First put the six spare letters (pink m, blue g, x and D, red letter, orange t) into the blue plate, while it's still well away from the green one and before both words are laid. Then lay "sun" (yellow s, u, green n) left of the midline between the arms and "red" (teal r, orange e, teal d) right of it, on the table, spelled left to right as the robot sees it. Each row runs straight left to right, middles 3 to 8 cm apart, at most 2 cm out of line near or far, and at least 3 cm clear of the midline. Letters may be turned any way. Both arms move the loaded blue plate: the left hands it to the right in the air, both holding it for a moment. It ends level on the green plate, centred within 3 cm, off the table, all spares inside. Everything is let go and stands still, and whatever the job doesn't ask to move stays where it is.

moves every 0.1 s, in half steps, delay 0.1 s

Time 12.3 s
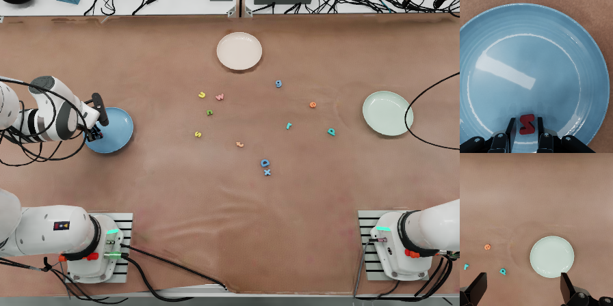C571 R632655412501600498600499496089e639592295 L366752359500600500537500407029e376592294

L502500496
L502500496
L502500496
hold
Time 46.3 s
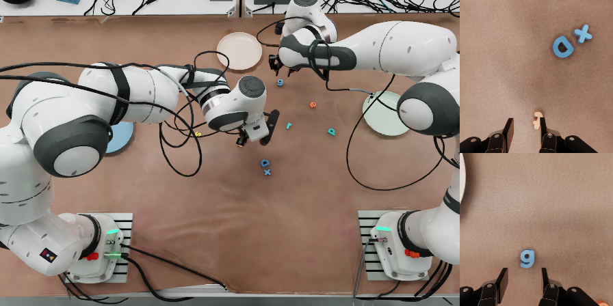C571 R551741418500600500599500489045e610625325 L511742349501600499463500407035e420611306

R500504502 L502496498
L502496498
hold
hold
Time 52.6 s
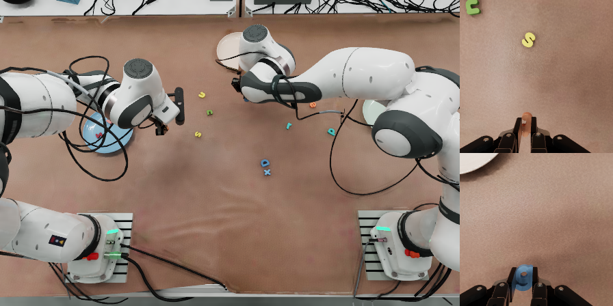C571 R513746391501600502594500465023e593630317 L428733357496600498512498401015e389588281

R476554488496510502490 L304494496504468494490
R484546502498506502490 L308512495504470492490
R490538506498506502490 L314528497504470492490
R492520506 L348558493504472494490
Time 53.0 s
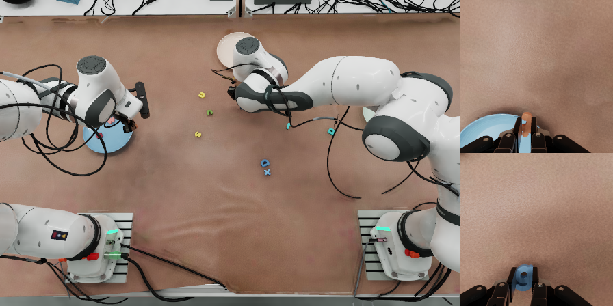C571 R511753389501600501593499463023e591633317 L403734359497600498527499404015e384587278

R492508504 L382584492504474494490
R492498504 L432592491504484496490
R492496502 L466594489502494498490
R492496502 L486576492
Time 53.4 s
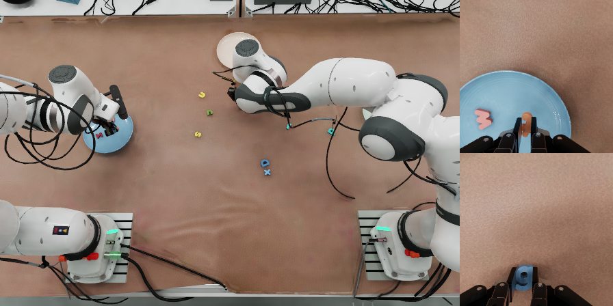C571 R511756390502600501593499463023e590635317 L385743359499600499539500408015e381588284

R494498500 L494558494
R494498498 L494532498
R496500498 L492512502
L490502502
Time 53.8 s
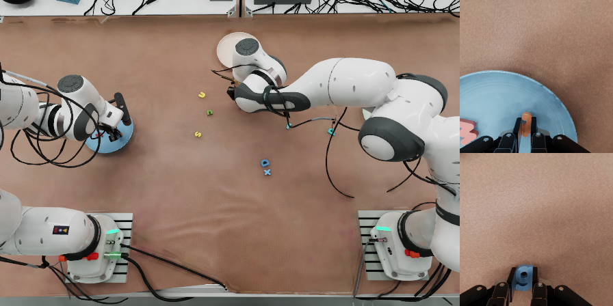C571 R510755390501600501592500461023e590635317 L385752358499600498539499408015e381591293

L490496502
L490498500
L490498498
L490498496
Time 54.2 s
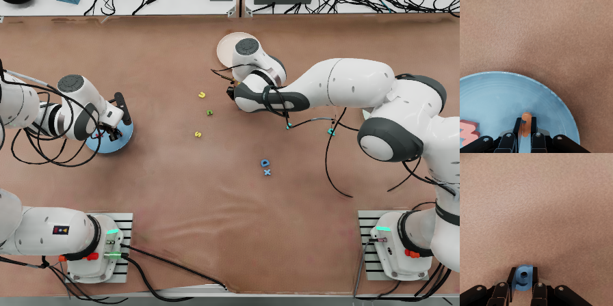C571 R510755390500600500592500461023e590636317 L385752359499600499539499408015e381592294

L492498494
L496500492
L498500492
L502498492
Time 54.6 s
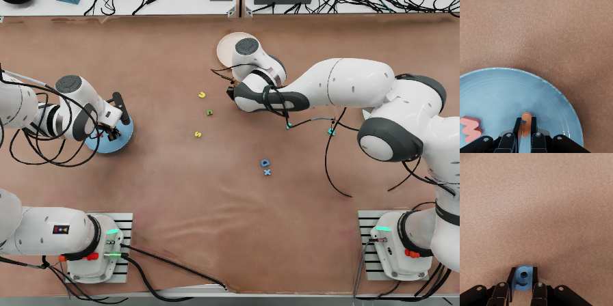C571 R510755390501600500592499461023e590636317 L384752359499600500539500408015e380592294

L502498496
L502496498
L502496500
L502494500
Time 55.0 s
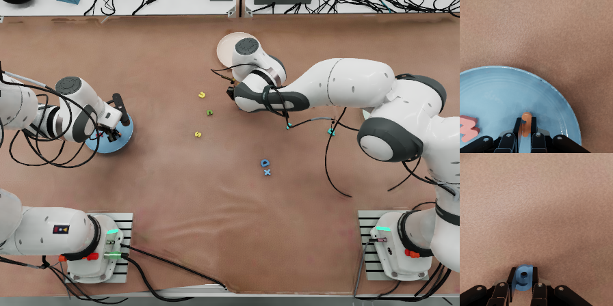C571 R510755390501600500592499461023e590636317 L384752358499600500539500408015e380592294

L502494500
L502496500
L502496500
hold
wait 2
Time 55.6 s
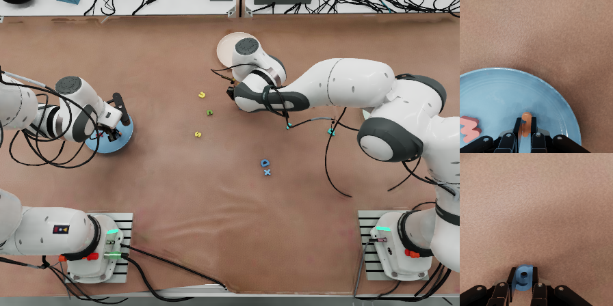C571 R510755390501600500592499461023e590636317 L384752358499600500539500408015e380591293

hold
hold
R500500500500498502514 L498500498498500500514
R500500500500498502510 L500500498498500500510
R500500500500500502510 L500500498498500500510
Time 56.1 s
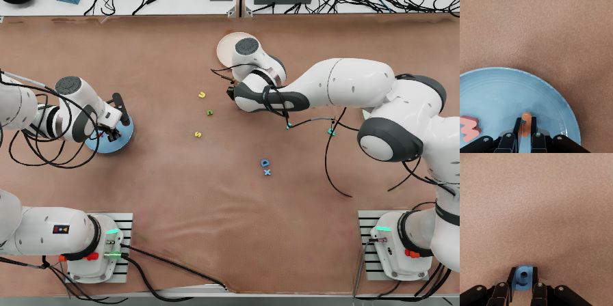C571 R510755390501600500592499461027e590636317 L384752358500600500539500408019e380591293

hold
hold
hold
hold
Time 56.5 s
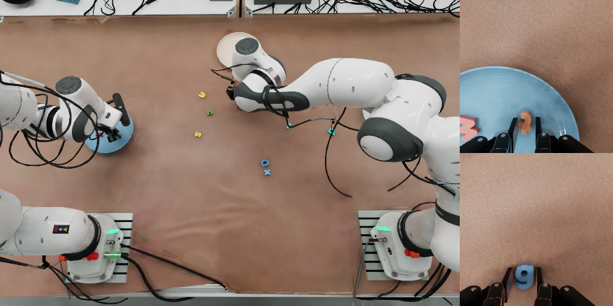C571 R510755390501600500592499462033e590636317 L384752358499600500539500408024e380591293

hold
hold
hold
hold
R502482496 L500482502
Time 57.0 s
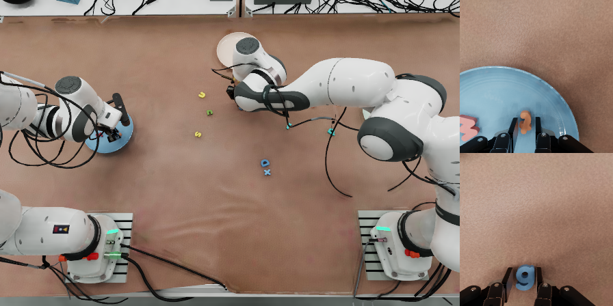C571 R510755390500600500592500461033e590636317 L384752358499600499539500408024e380591293

R500462496 L500464502
R508422494498492500500 L512428506502494500519
R516388492498484498500 L526398510502490498519
R554362481498474498500 L570388519502482498518
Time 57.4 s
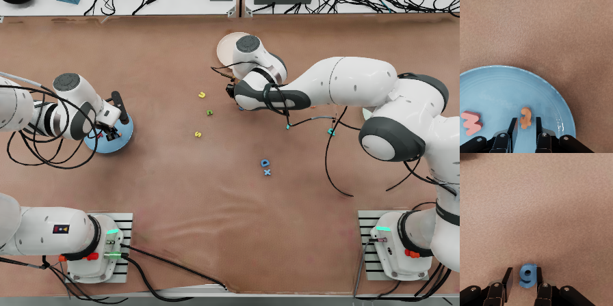C571 R509750392499600501593501464033e592632316 L385746358499600499541499409039e381589286

R591352472496468496500 L610388528502476498500
R637374460496464496511 L649418535502470498500
R671398451496462496511 L675448541502468498500
R691432443496460496511 L687482545500468498500
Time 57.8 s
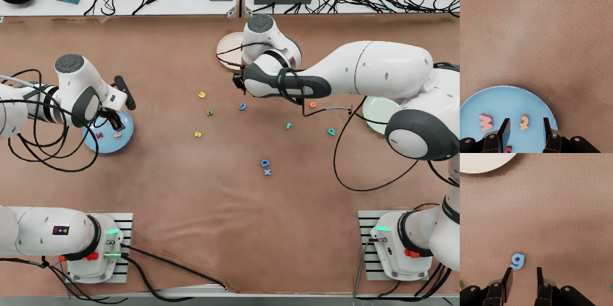C571 R519733392499600501597501478038e599620313 L398731361498600500549501413044e383586276

R695456442498460498500 L689504547498466496500
R693472439500460498500 L689518553496466496500
R689478439500460500500 L687526557494466496500
R683476441500462500500 L687530561494468498500
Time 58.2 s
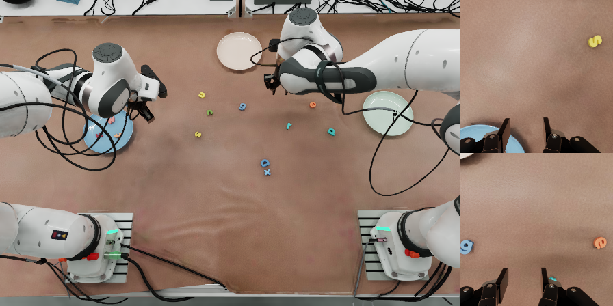C571 R551727386500600499600500501044e615603304 L428726367499600502564502423044e388588281

R681474445500462500500 L687532563494468500500
R679470449502460500500 L687532565496468500500
R677468451502460502500 L687532565496468500500
R675468455504460502500 L687532563498468502500
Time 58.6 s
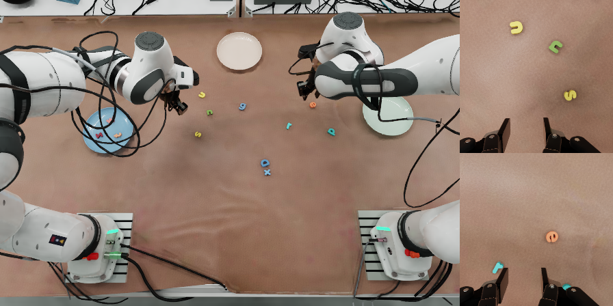C571 R578725381501600498598500521044e626594295 L454726373501600501576500435044e395594293

R675468457504462502500 L685532563498468502500
R655470463504468500500 L687534563498468502500
R635470466504474500500 L687538565498468504500
R596474474504484500500 L683548567500470504500
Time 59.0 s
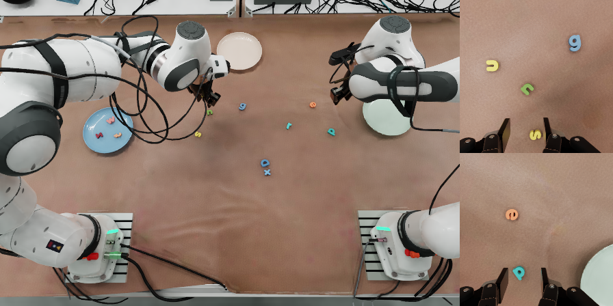C571 R601724376500600498593500536044e634589286 L477725378502600500584498445044e404601303

R568476481504492502500 L681558569500470504500
R536480489 L657576563500474504500
R514482496 L635592556500478506500
R504484500 L589598546502486506500
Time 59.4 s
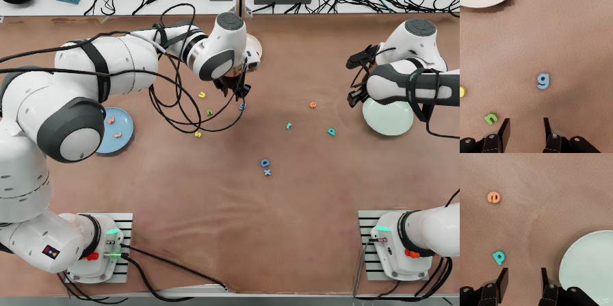C571 R612722373500600499592500540044e637588280 L503728385502600498591497458044e417616313

R500484502 L553596537504492506500
R500484502 L526576526504494506500
R500484502 L512554520504496506500
R500484502 L508536516506496506500
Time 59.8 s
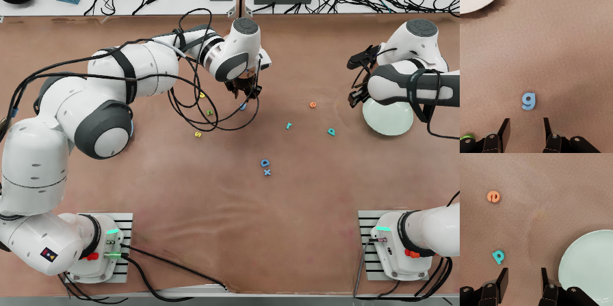C571 R612722373500600499591500541044e637587279 L509737388502600497592497461044e423626317

R500488500 L506530510506498506500
R500492498 L506530506506498506500
L504532504504498506500
L506532504
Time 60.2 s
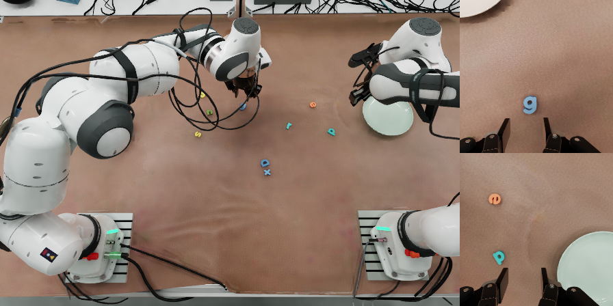C571 R612720373500600501591500541044e638587278 L509737389501600498592499462044e424627318

L508526504
L506516506
L504506506
L500496504
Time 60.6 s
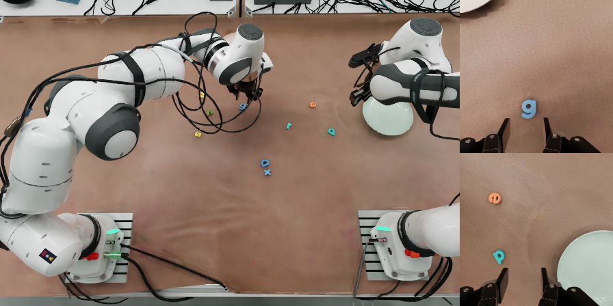C571 R612720373500600501591500541044e638587277 L510741389499600499593500462044e426629318

L498492502
L498494500
L496496496
L496496496
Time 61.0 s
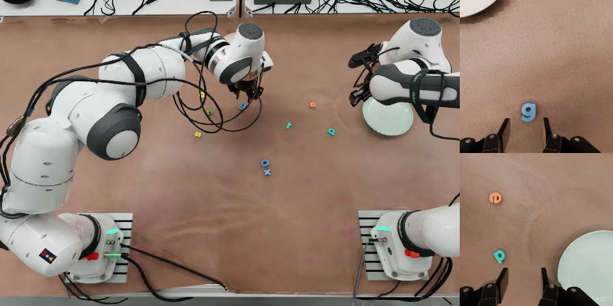C571 R612720373500600500591500541044e638587277 L510741390499600500593500462044e426630318

L496498496
L496498496
L496498496
L496498496
L496498496
L496498496
L496498496
L496498496
L496498496
L496500496
L498500496
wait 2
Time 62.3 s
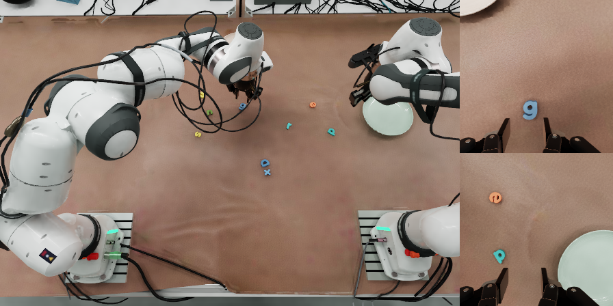C571 R612720373500600500591500541044e638587277 L509740389499600499593501462044e425629318

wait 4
L502518502500504498500
L502536502500506498500
L502552504500508498500
L504564506502508498500
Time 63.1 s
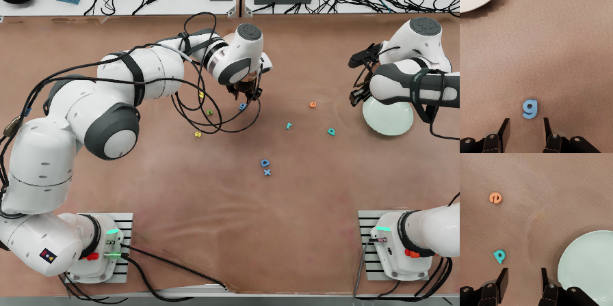C571 R612720373500600500591500541044e638587277 L509742389499600499592500461044e425629318

L506566508502508500500
L508562510502506500500
L508550512
L510540514
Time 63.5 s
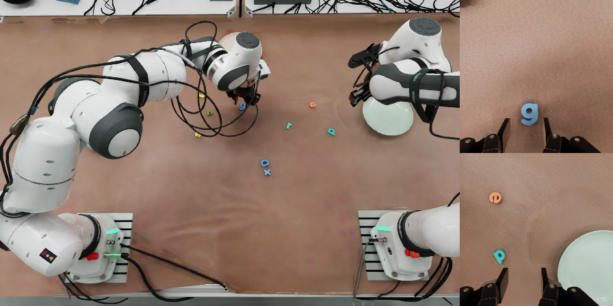C571 R612720373500600500591500541044e638587278 L508750387499600498591500459044e426632319

L510530516
L510526518
L510520518
L510518518
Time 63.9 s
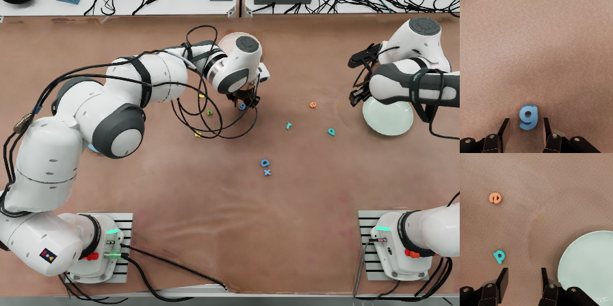C571 R612720373500600500591500541044e638587278 L508753387499600498591500459044e426634320

L510516518
L510514518
L510514518
L510512518
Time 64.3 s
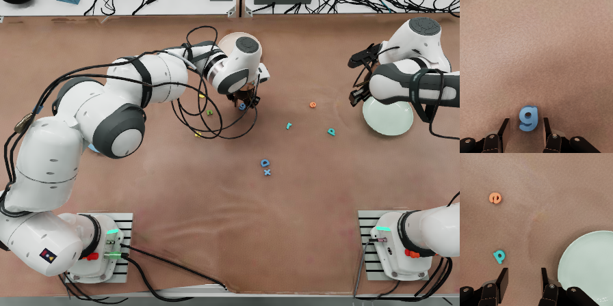C571 R612720373500600500591500541044e638587278 L509753387500600498591500459044e426634320

L510510514
L508506510
L506502504
hold
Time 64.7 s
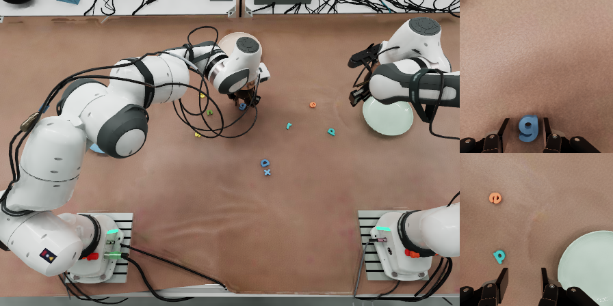C571 R612720373500600500591500541044e638587278 L510755390500600499591500458044e427637321

L500496496
L496494496
L494496496
L492496498
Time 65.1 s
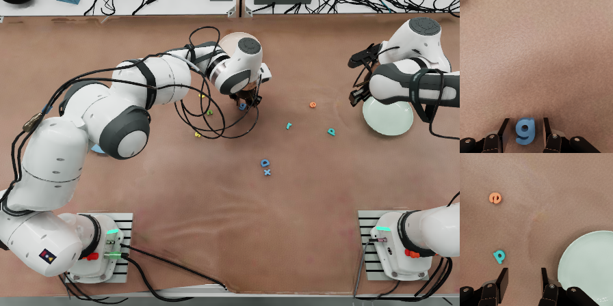C571 R612720373500600500591500541044e638587278 L510755390500600500591500458044e428637320

L494496498
L494496496
L496496496
L496496496
L496496496
L496496496
L498496496
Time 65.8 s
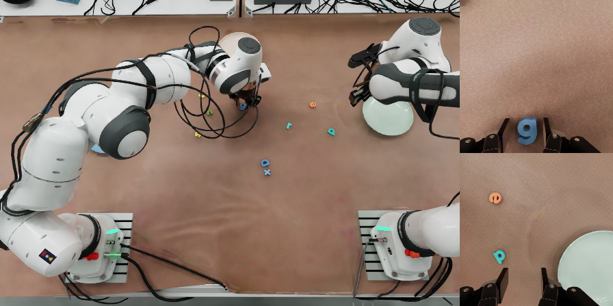C571 R612720373500600500591500541044e638587278 L510755390499600500591500458044e428637320

L498498496
L498500496
L498502496
L498502496
L498502496500500500460
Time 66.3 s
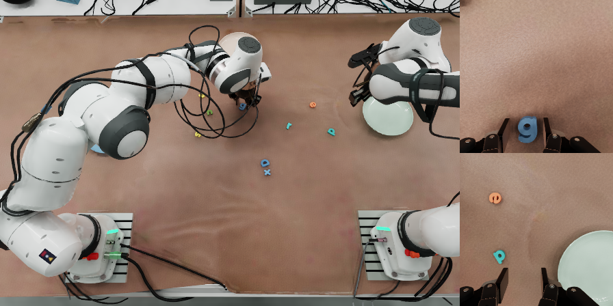C571 R612720373500600500591500541044e638587278 L510755390499600500591501458044e428637320

L498500496500500500460
L500500498500500498460
L500498500500500498475
L502498502500500498477
